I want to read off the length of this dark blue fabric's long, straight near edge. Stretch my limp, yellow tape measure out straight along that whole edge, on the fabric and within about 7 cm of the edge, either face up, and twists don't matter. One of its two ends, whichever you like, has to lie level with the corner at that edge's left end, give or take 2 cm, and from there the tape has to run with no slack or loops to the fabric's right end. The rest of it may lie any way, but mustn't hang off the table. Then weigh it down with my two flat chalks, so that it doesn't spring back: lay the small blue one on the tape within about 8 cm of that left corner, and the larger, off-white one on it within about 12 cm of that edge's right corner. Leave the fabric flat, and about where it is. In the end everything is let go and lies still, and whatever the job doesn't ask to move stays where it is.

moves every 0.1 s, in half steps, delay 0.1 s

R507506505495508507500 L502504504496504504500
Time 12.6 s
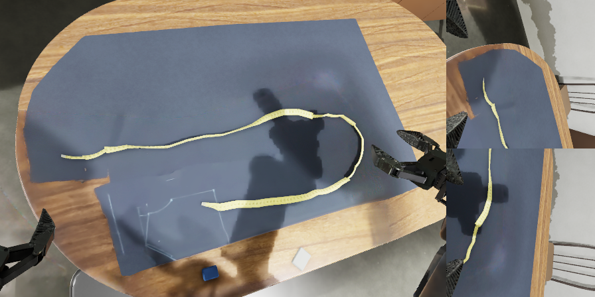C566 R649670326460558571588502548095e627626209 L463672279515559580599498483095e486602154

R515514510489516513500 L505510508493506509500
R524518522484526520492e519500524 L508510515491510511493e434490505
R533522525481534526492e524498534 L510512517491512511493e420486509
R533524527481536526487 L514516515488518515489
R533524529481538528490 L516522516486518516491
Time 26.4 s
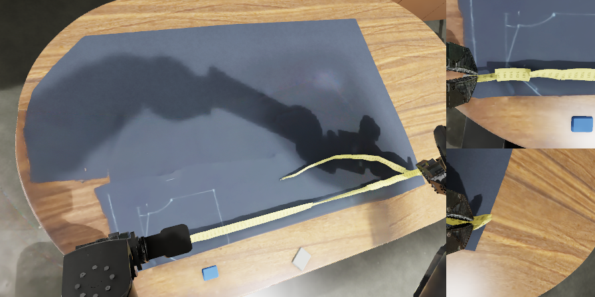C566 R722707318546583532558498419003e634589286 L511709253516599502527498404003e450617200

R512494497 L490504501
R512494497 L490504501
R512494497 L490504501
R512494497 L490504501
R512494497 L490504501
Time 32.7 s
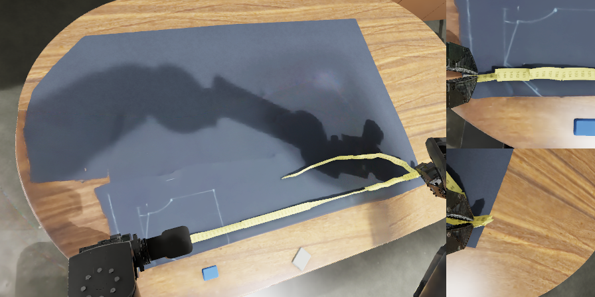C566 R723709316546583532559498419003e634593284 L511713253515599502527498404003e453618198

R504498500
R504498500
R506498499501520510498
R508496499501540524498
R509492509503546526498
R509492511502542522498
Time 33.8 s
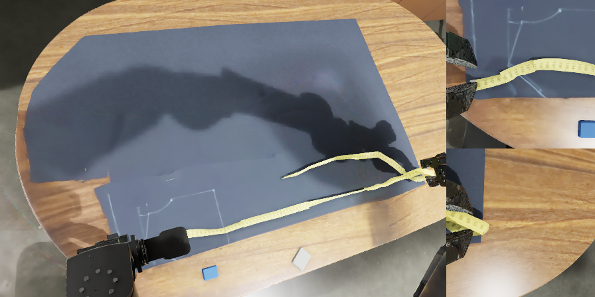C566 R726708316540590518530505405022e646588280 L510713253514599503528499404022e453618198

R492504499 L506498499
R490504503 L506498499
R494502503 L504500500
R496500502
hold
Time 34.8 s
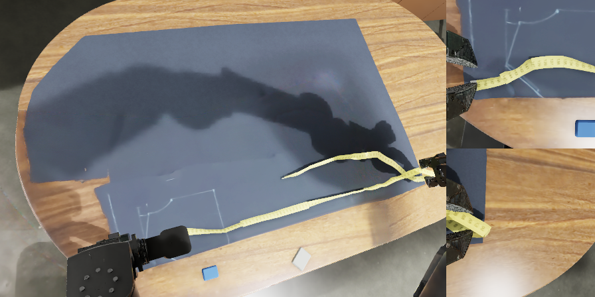C566 R725709316539590518530506405023e646587281 L511713253515599503528498404023e453618198

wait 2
R500482500 L509498493
R500462500 L517496486
R500438504500500500508 L520498484
R501426508500500500508 L517500486
R501434510502500500509 L509504493500500500495
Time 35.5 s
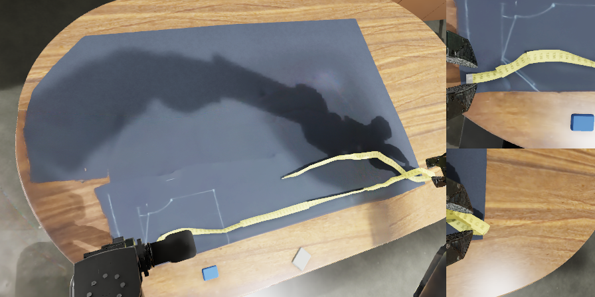C566 R725701315539590517530505405027e644581285 L513713251515599502528498404023e454619198

R499448508502500500505 L504510498500500500495
R498474502 L500508500500500500477
R500490504 L498502500500500502480
L500498500502500502487
hold
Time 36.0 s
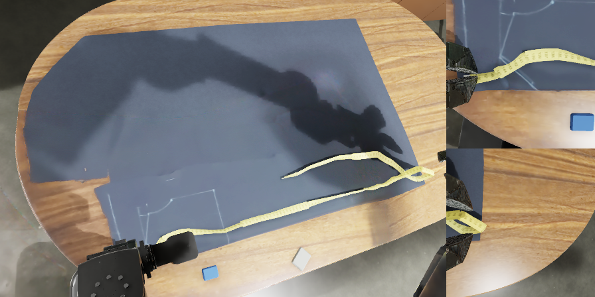C566 R725692316539590518530505405033e641573289 L514714250515599503528498404003e455619197

L495500507
L485498514
L478498518
L478498518
L487500511500500500517
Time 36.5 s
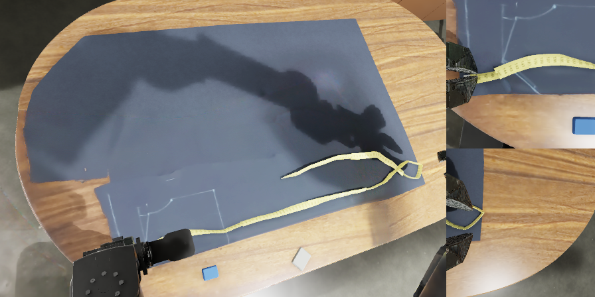C566 R725692316539590518530505405033e641573289 L512713252515599503528499404003e454619198

L491500507500500500517
L494500503500500500514
L496500500500500502506
hold
hold
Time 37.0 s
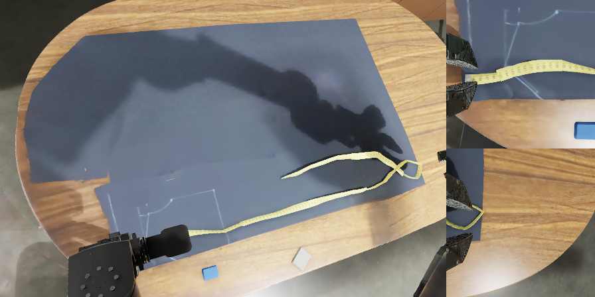C566 R725692316539590518530505405033e641573289 L511713253515599503528499404018e453618198

hold
hold
hold
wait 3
R490520497500508498500
R481540494500514496500
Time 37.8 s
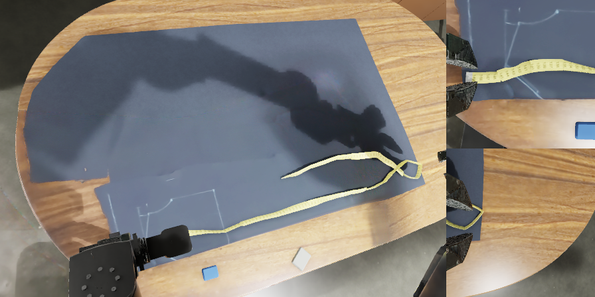C566 R725693316540590517529505404033e641574289 L511713253515599503528499404019e453618199

R463568492497518494500
R459580488497520492500
R457572489499516494495
R467556489500512496495
R483530494498506498500
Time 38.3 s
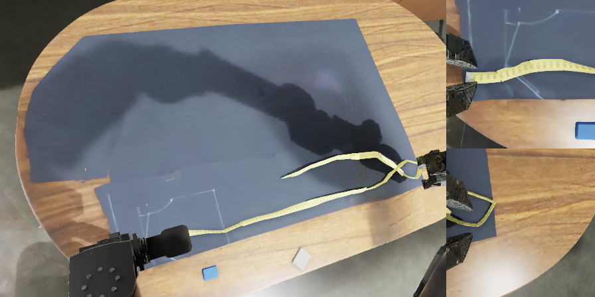C566 R719707313548587510513504401031e636583288 L511713253515599503528499404019e453618199

R490514499
hold
hold
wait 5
R500504500
R500510502
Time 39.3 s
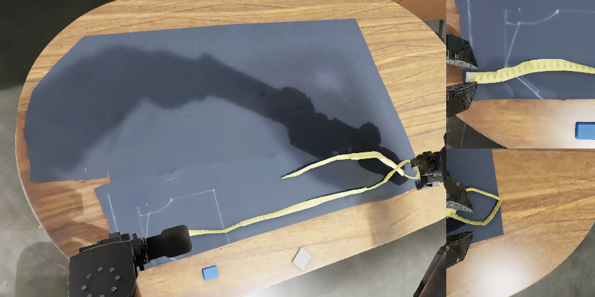C566 R717710313548587508512503401029e635586288 L511713253515599503528499404019e453618199

R500512500
R502508498
R504508496
R504510498
R504506496
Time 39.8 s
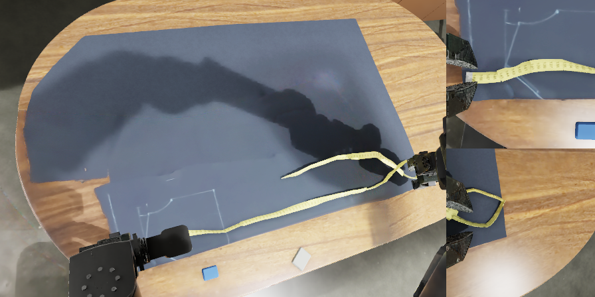C566 R716712314548587508512503401029e636588286 L511713253515599503528499404019e453618199

R506504495
R506504497
R506506497
R504508498
R504508498
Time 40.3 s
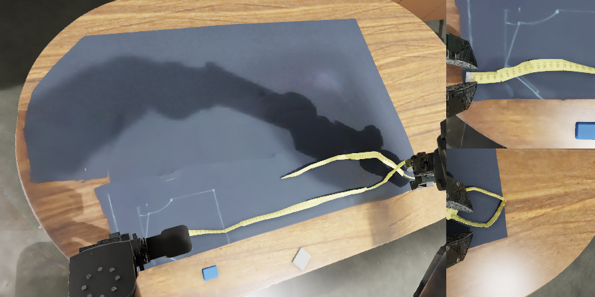C566 R717714314548587508512503401029e636589285 L511713253515599503528499404019e453618199

R500500500
R500500500
R500498500
hold
hold
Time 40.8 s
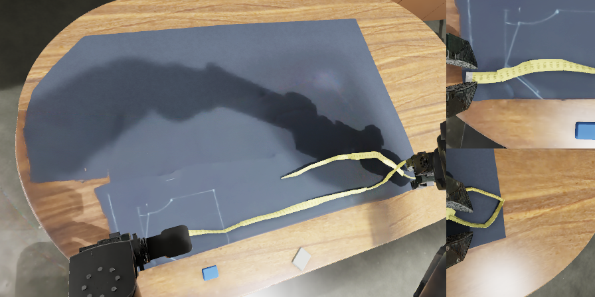C566 R717714314549587508512503401029e637590285 L511713253515599503528499404019e453618199

R500498500500500500485
R500496500500500500485
R500496502500500500474
R498496504500498500481
R499498506502498500489
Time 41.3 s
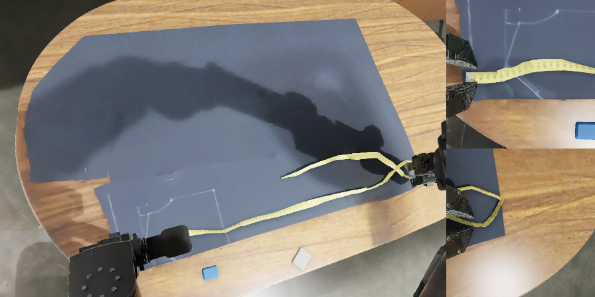C566 R718713313549587507511502401007e637590285 L511713253515599503528499404019e453618199

R498498504
hold
hold
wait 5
R519496492
R536490482504500500497
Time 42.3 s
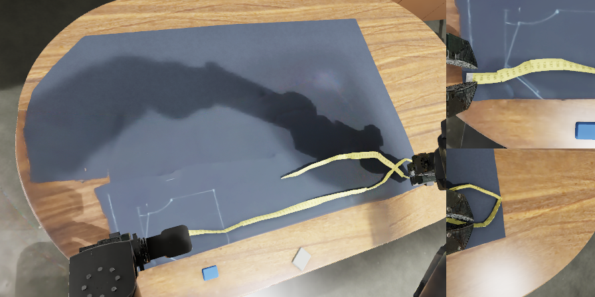C566 R717713314549587508512503401004e636589285 L511713253515599503528499404019e453618199

R561492467506498497497
R570498456506500497497
R573502454506500497497
R574504456506500499497
R562506461506500499497
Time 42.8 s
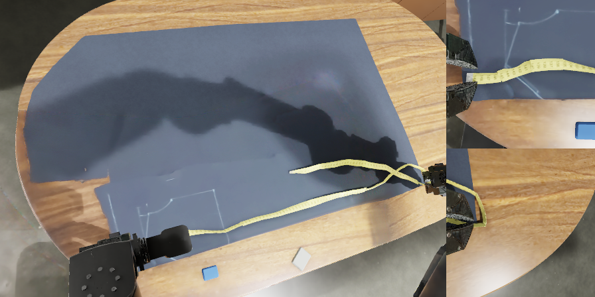C566 R731712308549586515514509401004e645592279 L511713253515599503528499404019e453618199

R554504464
R528504477
R513502487
R502502496
R502500496
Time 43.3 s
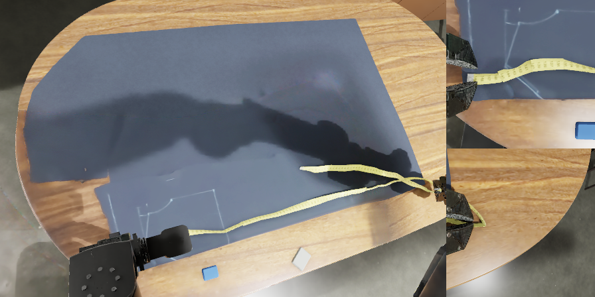C566 R739713304549585517514511402004e651595271 L511713253515599503528499404019e453618199

R502500496
hold
hold
hold
R502500498502498500514 L500478500
R500500498502498500511 L500456500
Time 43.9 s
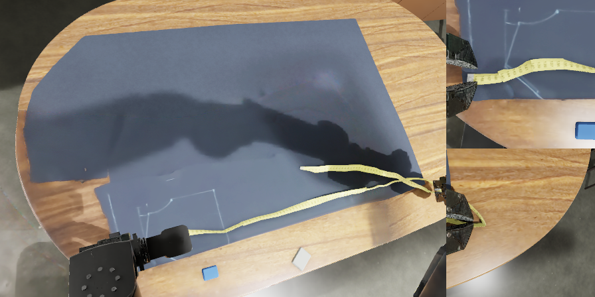C566 R739713304549585517514512402004e651594271 L511713253515599503528499404019e453618199

R500474496498500500516 L514450499500516500511
R498446502500500500510 L526454495500530500511
R458438499501504506519 L534468496500536502515
R417444481500510514515 L536478496500540502510
R387466476500512518520 L538490494500542502512e501504532
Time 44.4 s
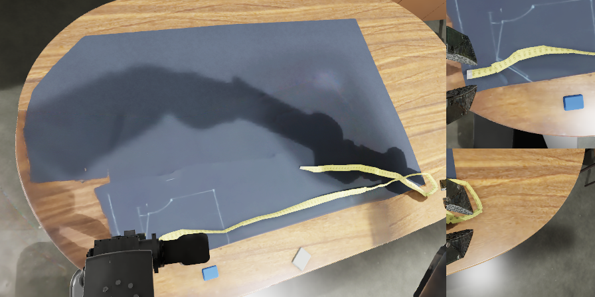C566 R734705299547587514512510401026e647585281 L517703252514599499509498400032e450617206

R382482470498514520513e438448555 L536496496502542502509e505506526
R373496461496514521517e436464543 L539500492500540500511
R381492458496514519512 L540500494500540500508
R377496459496516519516 L538500496500540500510
R377496461498516516511 L540500494500542500507
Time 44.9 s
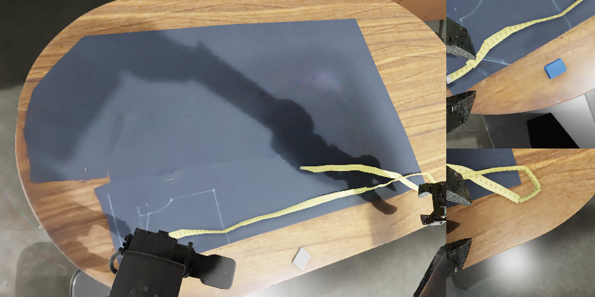C566 R705701288533594505496507400049e633572293 L526702250513599494472498404047e451619215

R371500460498516516513 L538502496500542500508
R373500457498518514509 L540502494500540500505
R375502459497520512510 L538504496500540500505
R375502457499520510507 L540504496502542498500
R374504455499520508507 L538506496500540498500
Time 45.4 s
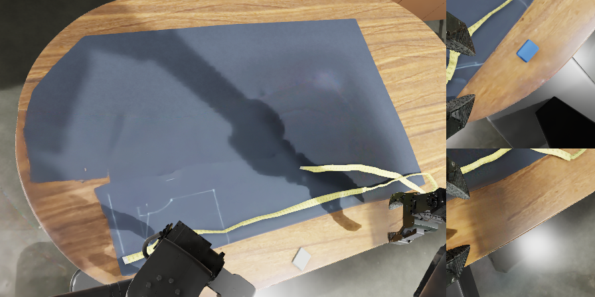C566 R675702276522598498478503402066e624565298 L537702248510599490439498421056e455620224

R374504453499522508500e481474506 L539506492500540500500
R374506453499522506500e490476503 L540506494500540500500
R374506453500526504500 L540508494500542498500
R372506453500526504500 L538508496500540498500
R374506451500524504500 L538508496502540498500e536506532
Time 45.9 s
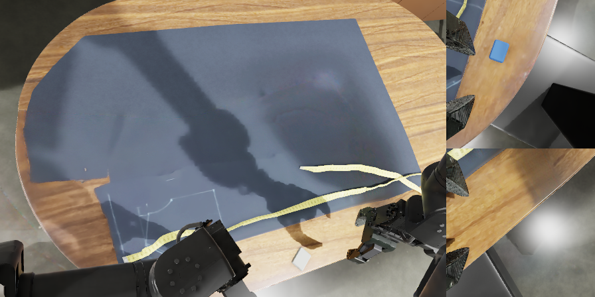C566 R645704264517598493457501410071e618561299 L547704245507599486415499448057e462622233

R378508451500522502500 L538508494500538498500
R382508446498522500500 L534508494500534500500
R405506456498516502500 L526506499500528500500
R430504465498510502500e484516500 L520504496500522500500
R470500479 L510502499500510500500
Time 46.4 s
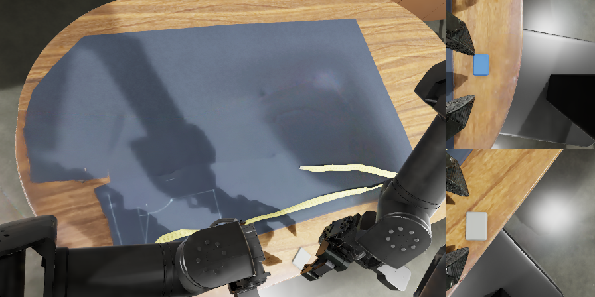C566 R618705254514599490441500420071e612564300 L555706244504599485403500475057e469623240

R489498489 L504500498
R502498498
hold
hold
hold
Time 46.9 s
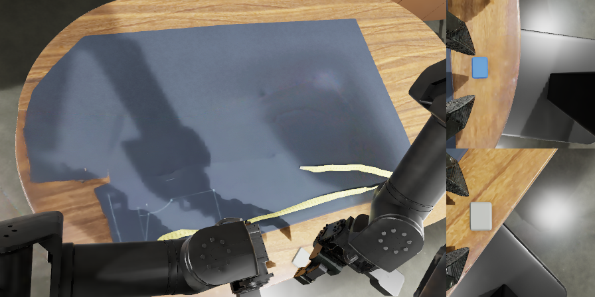C566 R615705252513599490440500420071e611565300 L556706244503599484403500478057e471623241

hold
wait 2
R508512503 L509512505500498500500
R517524508 L517522510500494500500
R517536506500498500495 L521530508
R512538501500500500495 L514534502
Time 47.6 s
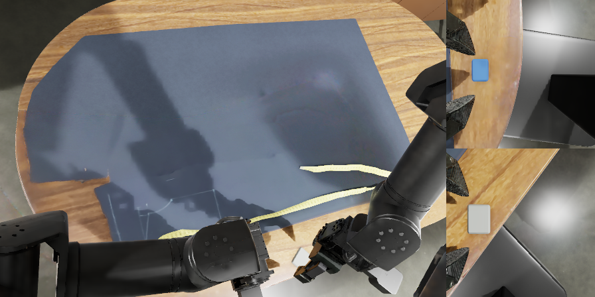C566 R617708253513599490440500420071e611567299 L557709245503599485403500476057e473623242

R506536495500500500494 L506534499500498500494
R504532496 L504530498498500500494
R500520496500500500471 L504516498500500500469
R498508498498500500473 L504504500500500498472
R498502500498500500478 L506500497500500498479
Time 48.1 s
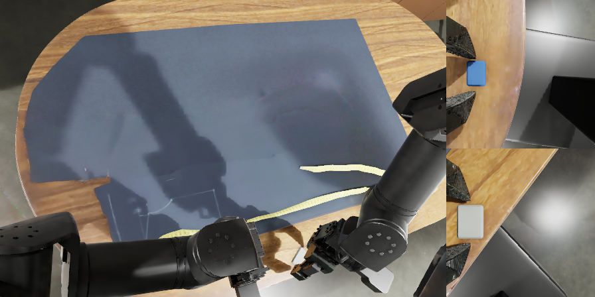C566 R618715253514599490440500420054e611573298 L558715246503599484403499475042e475624241

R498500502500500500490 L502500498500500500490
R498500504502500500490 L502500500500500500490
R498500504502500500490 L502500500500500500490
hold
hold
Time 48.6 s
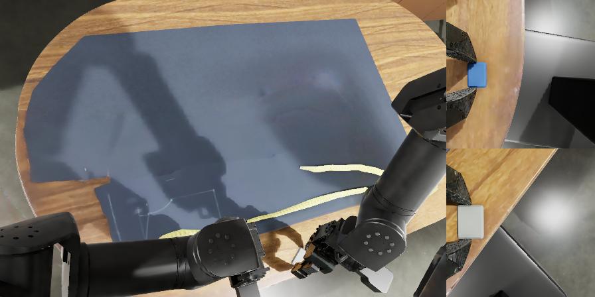C566 R618715253514598490440500420049e611572298 L559715245504599484403500475037e475624241

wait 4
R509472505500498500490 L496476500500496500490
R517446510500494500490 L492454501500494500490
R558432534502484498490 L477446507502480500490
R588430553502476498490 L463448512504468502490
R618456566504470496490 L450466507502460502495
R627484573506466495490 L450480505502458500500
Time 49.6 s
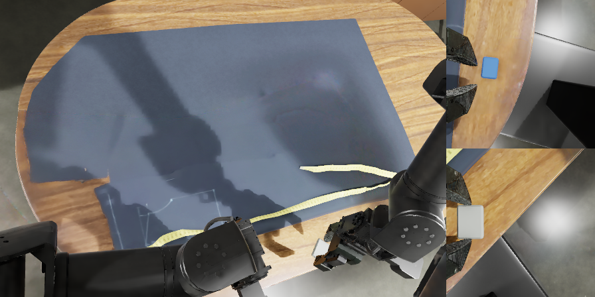C566 R628703260514599492453500412049e612561300 L554705247505599486409499459027e469623238

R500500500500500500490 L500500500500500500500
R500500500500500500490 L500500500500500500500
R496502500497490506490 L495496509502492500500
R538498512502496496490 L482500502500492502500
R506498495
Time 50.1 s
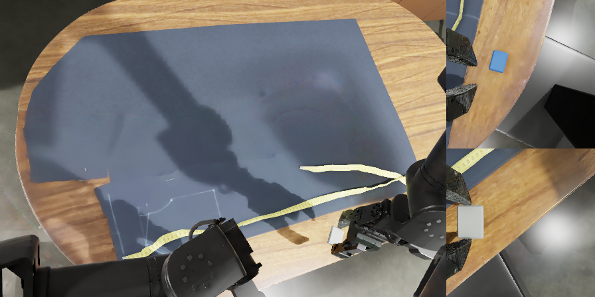C566 R636702266514599496462502408049e613559300 L550704247506599488414499449026e465623234

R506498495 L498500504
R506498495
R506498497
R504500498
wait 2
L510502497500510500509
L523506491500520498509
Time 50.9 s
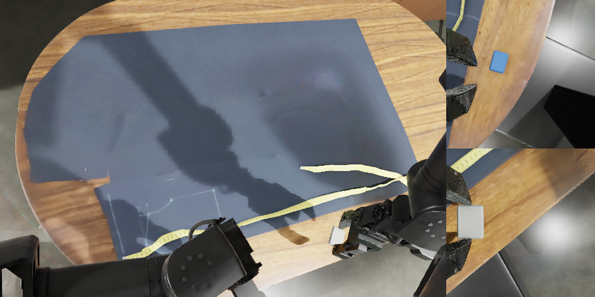C566 R637702266515599496461502408049e614559300 L550704247506599488414499449027e465623234

L539510488498530496524
L545516487498536496519
L536528494500526498518
L520538496500514500509
L508526495498506500505
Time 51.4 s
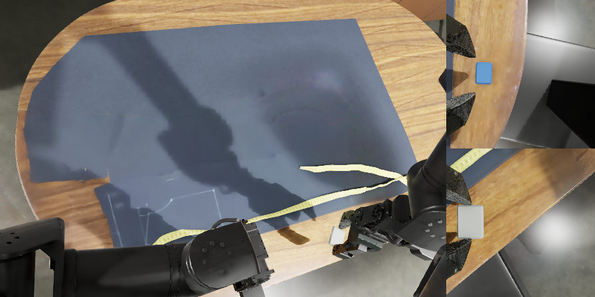C566 R637702266515599496461502408049e614559300 L558708245505599486405500470052e472624240

L504508496
L504500498
L504500498
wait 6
L502504500500500500492
L502510498500500500492
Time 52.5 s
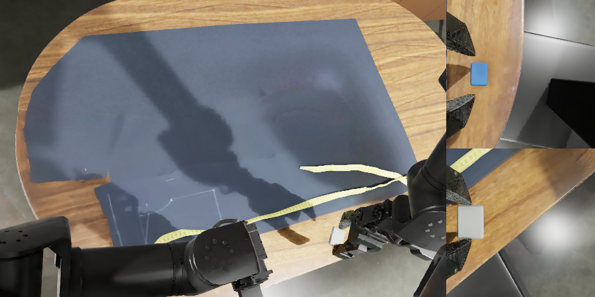C566 R637702266515599496462502408049e614559300 L558711245505599485404500472055e473624240

L502512498500500500494
L500508496
L500508498
L500510498
L500512498
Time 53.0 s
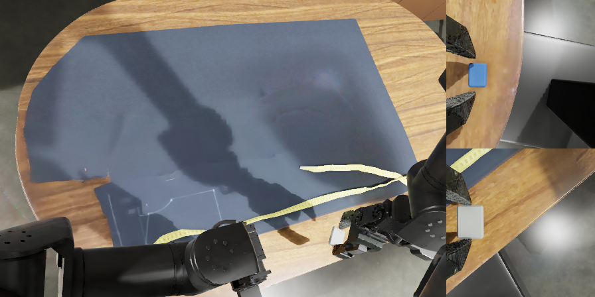C566 R637702266515599496462502408049e614559300 L559713245505599485404500471048e474624240

L500512498
L500510498
L500510498
L502508498
L500508498
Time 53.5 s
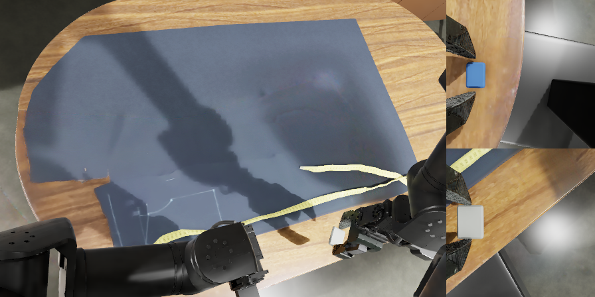C566 R637702266515599496462502408049e614559300 L559715245505599485404500471048e475625240

L500508498
L500508498
L500500500
hold
L498498500
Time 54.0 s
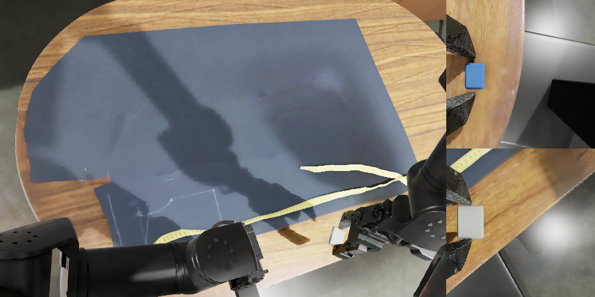C566 R637702266515599496462502408049e614559300 L559716245505599485404501472049e475625240

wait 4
L498498500500500500477
L498496500500500500477
L500496502500500500482
L500500502500500500490
L500500502500500500490
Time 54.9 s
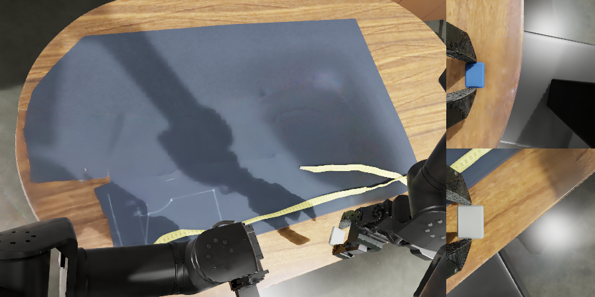C566 R637702266515599495462502408049e614559300 L559715245505599484404500472037e474624240

L500500502500500500490
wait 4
R521496512500492498490 L496476500500496500490
R545494525500486498490 L492450501502492500490
R575496546504478496490e536488496 L474440505502476500490
R591498557504474496490e548492493 L456442507502464502490
R603500561504474496490 L444466506502456502490
R608500565504472496490 L446486504502454500490
